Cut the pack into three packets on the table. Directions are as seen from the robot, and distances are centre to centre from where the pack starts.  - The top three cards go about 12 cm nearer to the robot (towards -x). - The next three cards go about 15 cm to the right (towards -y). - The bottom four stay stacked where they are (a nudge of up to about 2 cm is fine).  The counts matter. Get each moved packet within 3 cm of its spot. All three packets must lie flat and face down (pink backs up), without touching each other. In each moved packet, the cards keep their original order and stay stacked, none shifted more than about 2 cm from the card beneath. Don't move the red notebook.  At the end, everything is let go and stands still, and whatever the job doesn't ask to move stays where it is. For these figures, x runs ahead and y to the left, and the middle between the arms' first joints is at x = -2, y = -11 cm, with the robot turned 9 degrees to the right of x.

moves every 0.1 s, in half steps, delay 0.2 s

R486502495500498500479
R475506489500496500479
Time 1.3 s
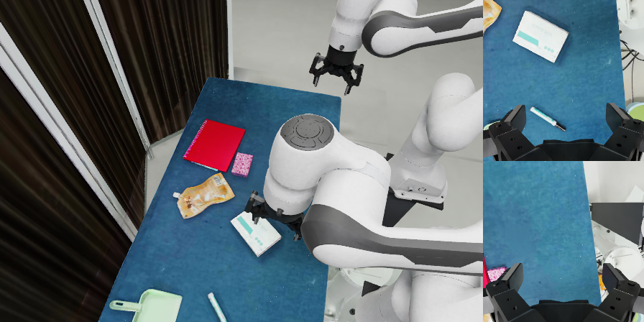C555 R569672430500600498591499459085e678588384 L519669316497600501592503460085e631587268

R447514477500494500479
R424522467500492500494
R424526467500494498500
R415534463497496497500
R409538462495498495500
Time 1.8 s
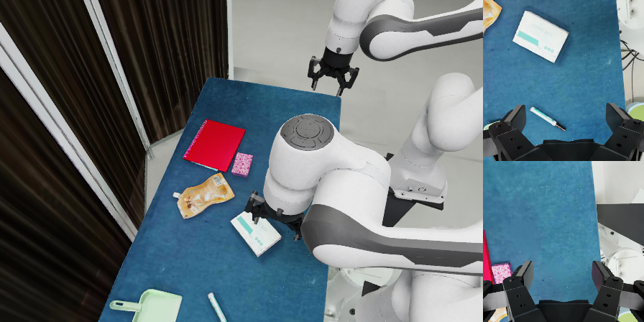C555 R564672428498600500593502463064e675586385 L519669316497600501592503460085e631587268

R402542459495498495500
R397546456495498495500
R395550457495500495500
R397554455495500497500
R399556456495500497500
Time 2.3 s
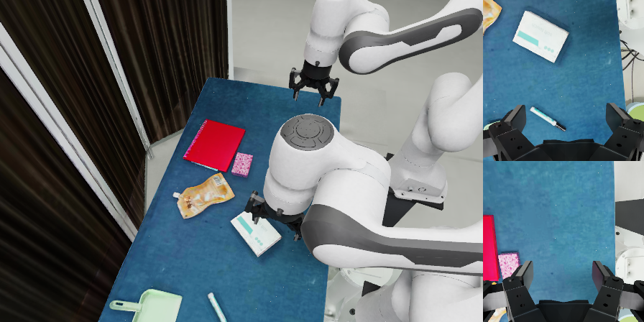C555 R550677422499600501594502467064e662582390 L519669316497600501592503460085e631587268

R404560457493500497500
R405562457493500497500
R406564459495500497500
R408568458495500497500
R408570460495498497500
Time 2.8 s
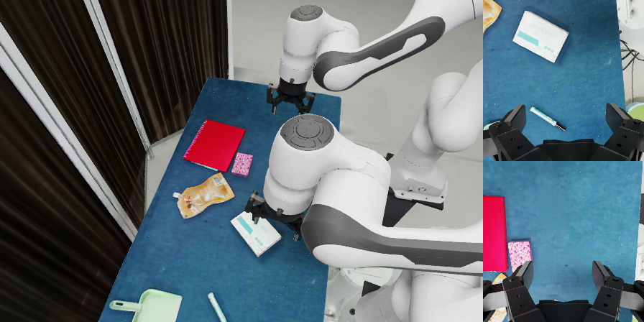C555 R535686416499600501595501470064e645579395 L519669316497600501592503460085e631587268

R411574463
R414578467500498498500
R416580468
R421586471501498498500
R424588473501498498500
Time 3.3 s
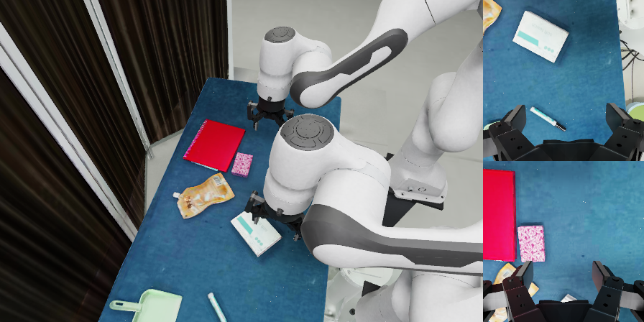C555 R521697409499600499596501473064e627581399 L519669316497600501592503460085e631587268

R427590476503496497500
R433590479
R442584481503498497500
R451576485
R463558490502498500500
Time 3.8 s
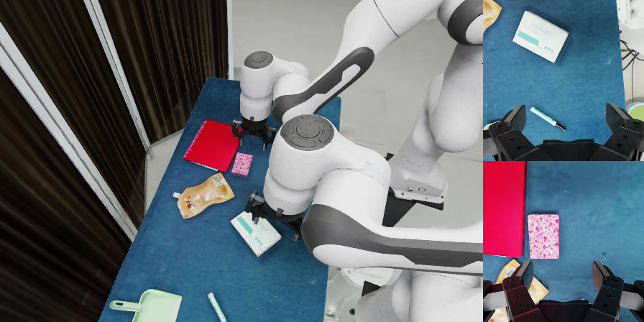C555 R510711405500600499597500476064e611586402 L519669316497600501592503460085e631587268

R470550493
R476542495
R481538496
R483536496
R483534498
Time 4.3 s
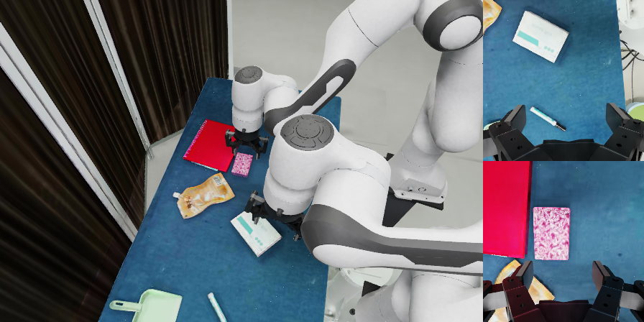C555 R505720403500600499597500478064e602590404 L519669316497600501592503460085e631587268

R484530500
R485530499
R486530501
R488532501
R488526501
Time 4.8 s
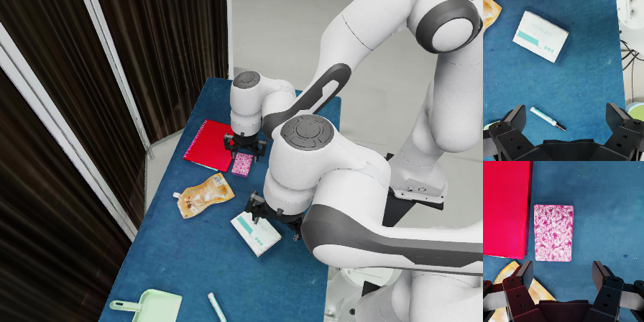C555 R504723402500600498598500478064e600592404 L519669316497600501592503460085e631587268

R490522500
R490518502
R490514502
R490514502
R490514502
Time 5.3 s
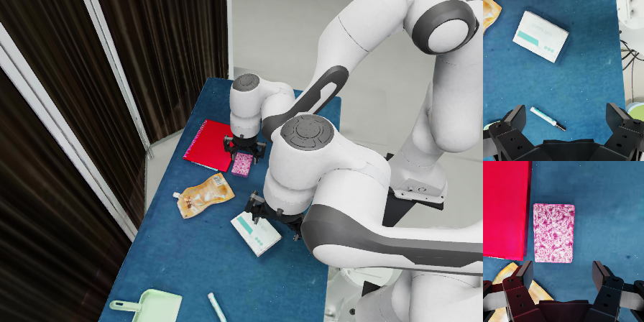C555 R504725402500600498598499478064e598593405 L519669316497600501592503460085e631587268

R490514502
R490514502
R492514502
R494512501
R496506501
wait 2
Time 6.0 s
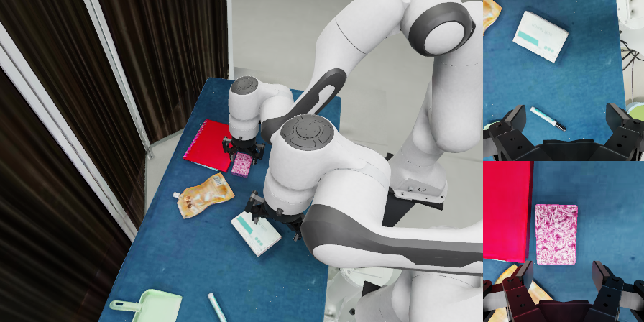C555 R503727402500600500597500477064e597594405 L519669316497600501592503460085e631587268

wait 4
R498508511
R496514519
R495532524
R493544522
R493542516
R492540510
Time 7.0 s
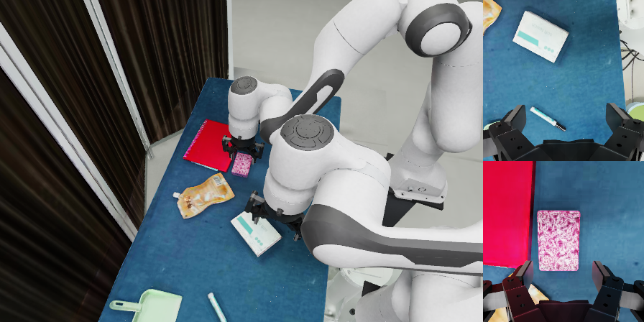C555 R502728404500600501597500476064e596595405 L519669316497600501592503460085e631587268

R493536506
R493530504498500500500
R495526503
R497518503
R496516501
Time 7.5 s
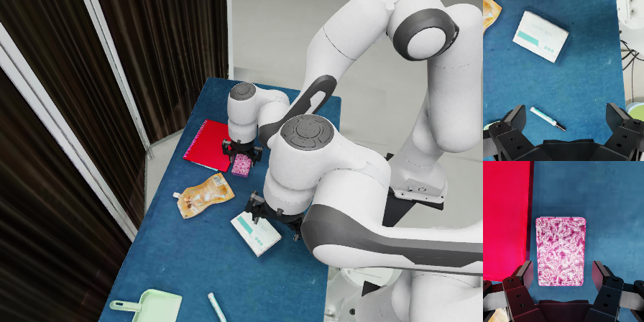C555 R502735406500600500597500476064e592598406 L519669316497600501592503460085e631587268

R496516501
R496516501
R496518501
R496516501
R496514501
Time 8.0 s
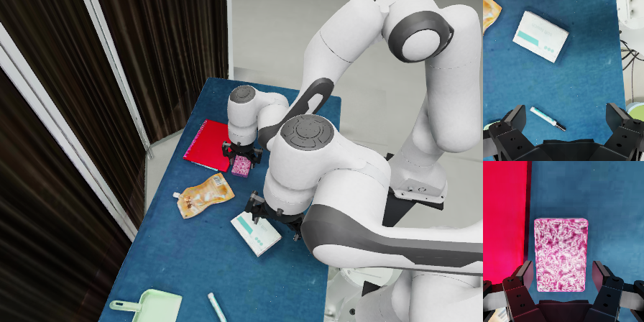C555 R502738406500600500597500476064e590599407 L519669316497600501592503460085e631587268

R496510501
R496506501
R496504501
R496502501
hold
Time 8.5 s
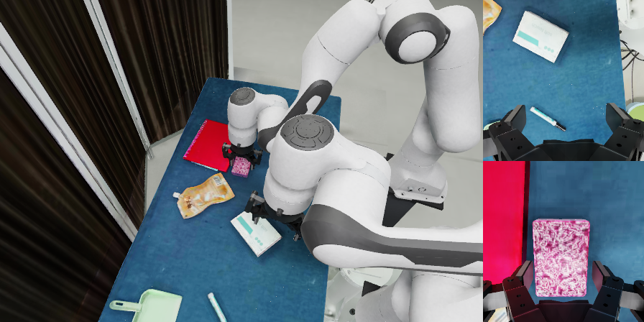C555 R502740406500600500597500476064e589600407 L519669316497600501592503460085e631587268

hold
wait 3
R500500500500500500460
R500500500500500500460
R500500500500500500460
R502500500500500500460
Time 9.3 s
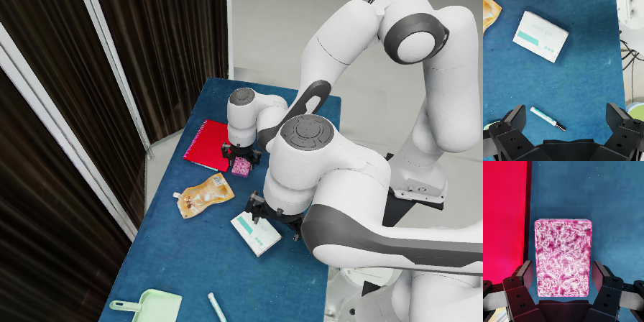C555 R501740406500600500597500476059e589601407 L519669316497600501592503460085e631587268

R502500500500500500460
R502500500500500500460
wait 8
R504488499
R506478499
R525460494
R543440490
R572434483
R597434477
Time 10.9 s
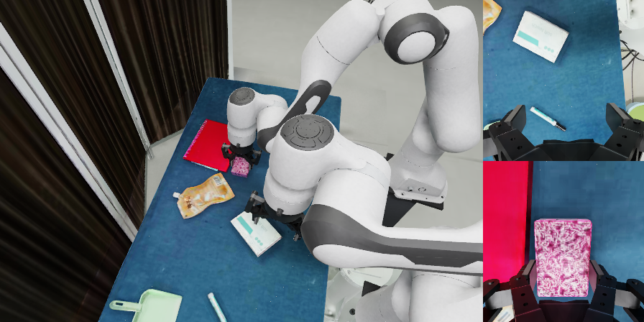C555 R501740406500600500597500476055e590600407 L519669316497600501592503460085e631587268

R591446478
R596462479
R598476479
R595494477
R595504477
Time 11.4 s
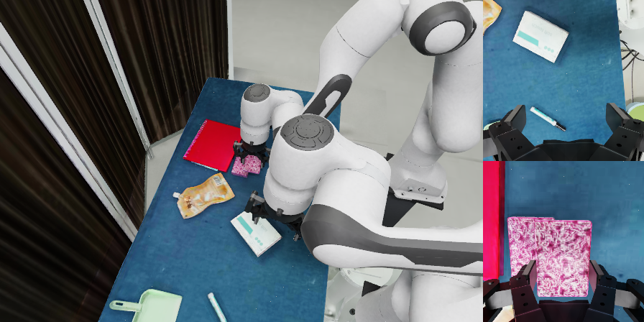C555 R512733404500600501597500477055e598593405 L519669316497600501592503460085e631587268

R572500481
R560504486
R548504487
R538502489
R535504490
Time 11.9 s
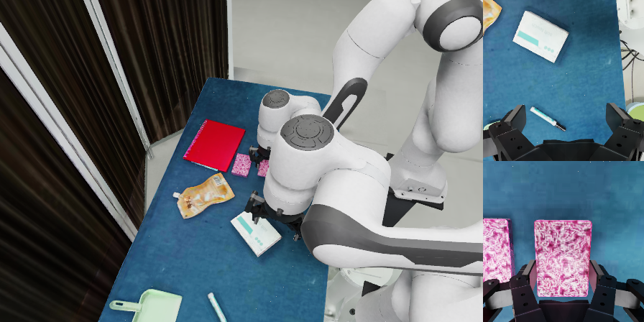C555 R525737401500600501597500477055e603590404 L519669316497600501592503460085e631587268

R529506491
R523508493
R519504495
R514508497
R512510499
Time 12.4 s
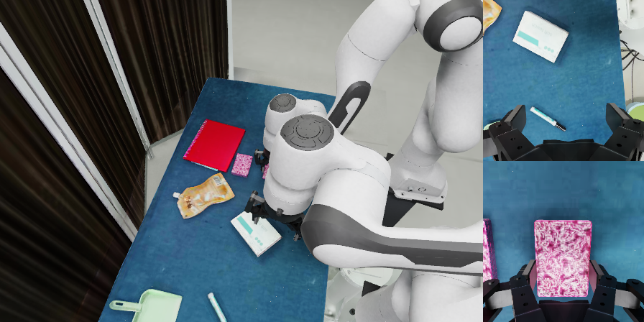C555 R529740400500600500597500477055e603590403 L519669316497600501592503460085e631587268

R510516500
R508518500
R506520501
R506516501
R504510501
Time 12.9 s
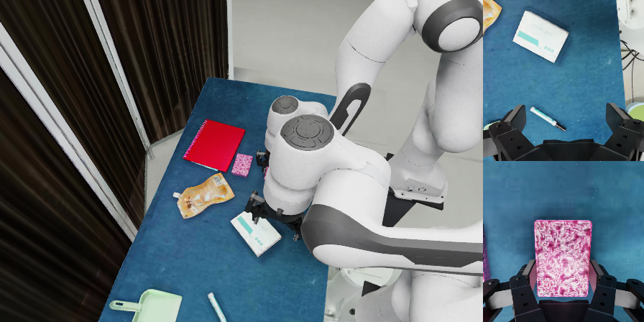C555 R530742399500600500597500476055e602590403 L519669316497600501592503460085e631587268

R502504500
R502502500
hold
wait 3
R502500501502500500514
R502500501500500500512
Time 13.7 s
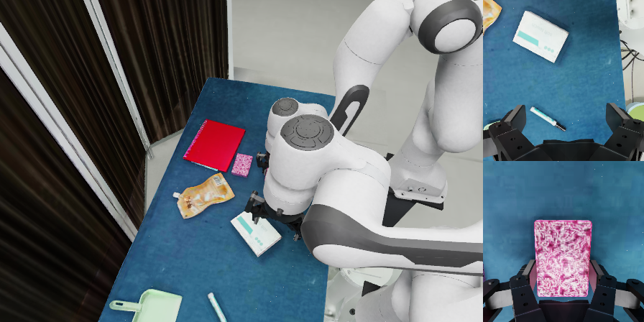C555 R530743399500600500597500476055e601591403 L519669316497600501592503460085e631587268

R502500500500500500512
R502500500500500500508
hold
hold
hold
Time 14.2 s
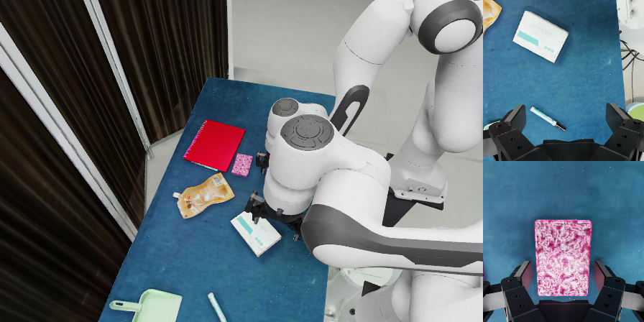C555 R530743399500600500597500476066e601591403 L519669316497600501592503460085e631587268

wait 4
R500490500
R496480501
R481462505
R465444508
R440436514
R425434520
R428442519
R423458520
R419474521497498495500
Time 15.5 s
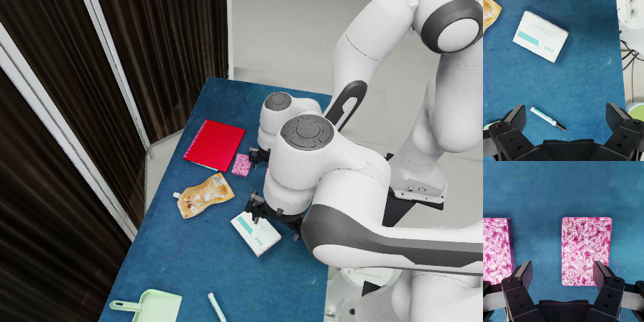C555 R522737401498600502597502476066e602591403 L519669316497600501592503460085e631587268

R428488517494498493500
R428508517494496493500
R433520514494496493500
R447522510494496493500
R457524508494496493500
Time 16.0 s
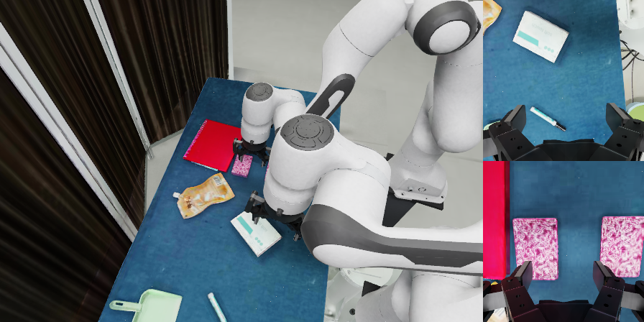C555 R509732404498600503597503474066e598593404 L519669316497600501592503460085e631587268

R465524508495494495500
R477516506495494495500
R482514504495494495500
R484514504495496497500
R486508503495496497500
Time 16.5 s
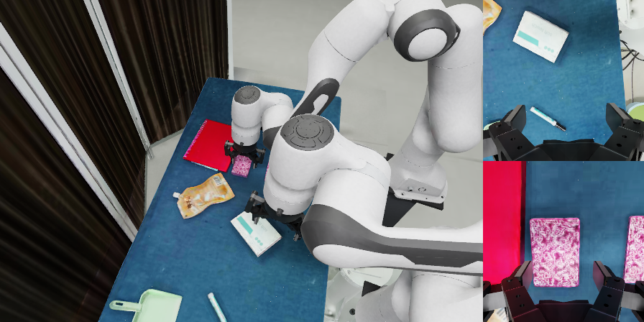C555 R503737406499600502597502474066e592598406 L519669316497600501592503460085e631587268

R486510503497496497500
R486512503497494497500
R488508503498494499500
R488510503498494499500
R488510503498494499500
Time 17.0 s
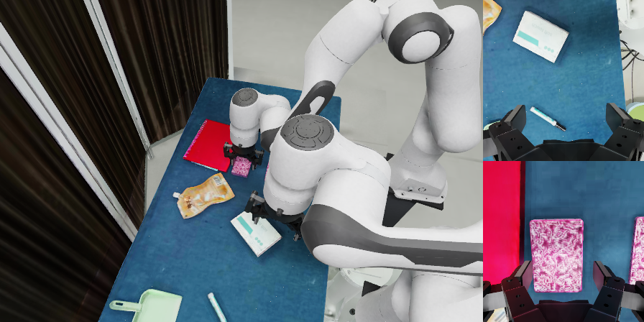C555 R503740406500600501597501474066e590600406 L519669316497600501592503460085e631587268

R486508501498494499500
R486508501498494500500
R486504501498494500500
R488504501498494500500
R488504501498494500500
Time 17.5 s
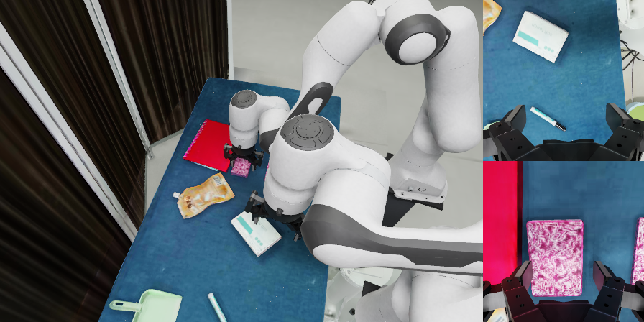C555 R503741406500600501596500474066e589601406 L519669316497600501592503460085e631587268

R488504501498494500500
R488504501498494500500
R488504501498494500500
R488504501498494499500
R490504500
R492504502
R496502501
hold
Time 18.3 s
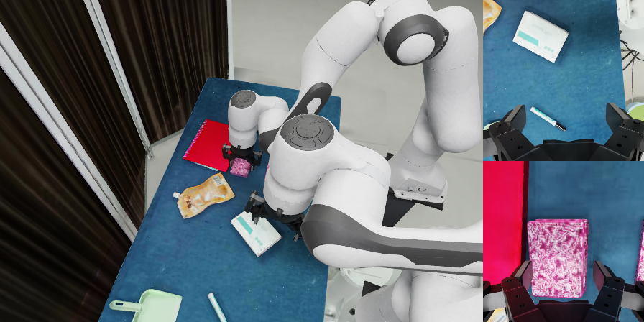C555 R502741406500600501597501475066e588601406 L519669316497600501592503460085e631587268

hold
hold
R500486500
R500472500
R496460499
R494450499
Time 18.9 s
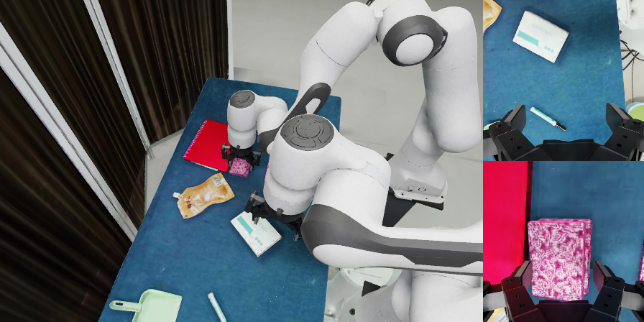C555 R501741406499600501597501476066e588601406 L519669316497600501592503460085e631587268

R493462497
R499476496
R505484495
R509494494496500499500
R508500492
